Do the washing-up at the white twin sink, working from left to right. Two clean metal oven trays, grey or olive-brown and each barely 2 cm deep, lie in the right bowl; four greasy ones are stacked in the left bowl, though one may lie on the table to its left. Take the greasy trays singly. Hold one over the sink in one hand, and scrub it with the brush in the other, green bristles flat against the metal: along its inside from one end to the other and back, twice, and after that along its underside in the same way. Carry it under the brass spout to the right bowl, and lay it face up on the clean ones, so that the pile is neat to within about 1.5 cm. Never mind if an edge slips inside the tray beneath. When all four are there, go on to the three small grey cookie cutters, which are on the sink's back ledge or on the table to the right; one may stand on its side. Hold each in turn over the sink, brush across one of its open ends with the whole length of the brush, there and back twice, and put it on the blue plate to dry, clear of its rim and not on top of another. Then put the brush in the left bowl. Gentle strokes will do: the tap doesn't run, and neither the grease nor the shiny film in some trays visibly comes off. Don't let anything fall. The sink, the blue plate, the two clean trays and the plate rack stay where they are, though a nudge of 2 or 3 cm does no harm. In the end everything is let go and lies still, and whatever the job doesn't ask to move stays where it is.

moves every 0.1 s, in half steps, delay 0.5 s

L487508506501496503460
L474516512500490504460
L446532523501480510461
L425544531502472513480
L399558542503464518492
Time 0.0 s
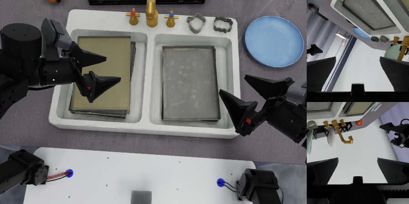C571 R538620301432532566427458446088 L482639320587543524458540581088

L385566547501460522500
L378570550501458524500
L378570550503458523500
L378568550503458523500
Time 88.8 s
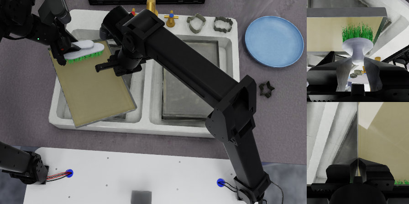C571 R473677333466594497414468461002 L453664348552584515466504594023

R496492502 L500502465503494499490
R496492502 L502502431505490496490
R495492504 L531500376502492497490
R496492507 L559500346
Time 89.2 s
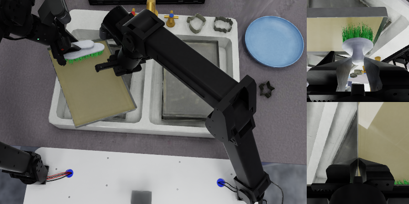C571 R473677333466594497414468461002 L453663348552584515466504594023

R498492508 L572500337500496496490
R498492508 L563500351500494496490
R497492505 L537502410499496494490
R497492505 L512502461498498496490
R498492503 L475504548
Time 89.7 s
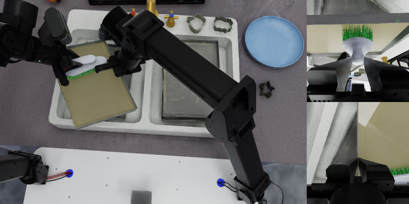C571 R472677333466594497414468460002 L460663327553583518465502594023

R496492502 L445506605497500498490
R497492501 L424506655501502498490
R497492498 L418502668506506499490
R497494498 L433500644508506498490
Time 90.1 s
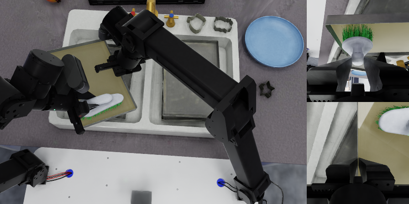C571 R472677333466594498414468460002 L468664307555581519465502594023

R497494498 L450498612511506497490
R497494498 L491498523508504498490
R498494499 L523498451506502499490
R497494501 L556496375
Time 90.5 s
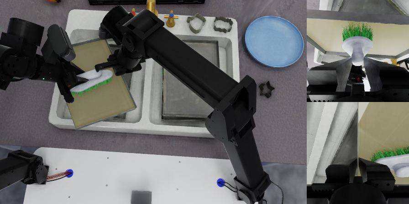C571 R472677334466594499414468460003 L456665334557581518462507592023

R497494501 L571496342502498497490
R497496501 L573496338501496494490
R497496501 L567496353501494494490
R499496502 L539498414500494496490
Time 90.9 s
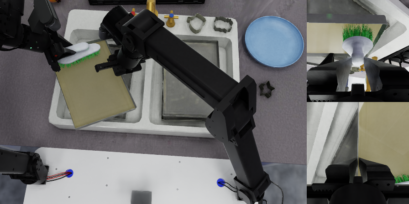C571 R472677334466594498414468460003 L451666342557580520463503593023

R499494502 L513500463498498496490
R499496502 L474502554
R497496501 L444504611499500497490
R498496499 L424504658505502496490
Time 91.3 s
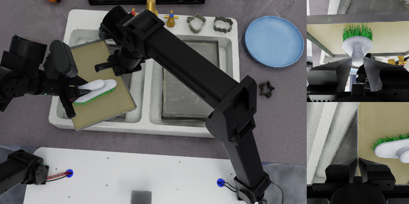C571 R472676333466594498414468460004 L465665311559578520466501594023

R497496498 L419502671507506497490
R497496498 L437500637509508496490
R497496498 L458496596509508496490
R497496498 L485470540506506499490
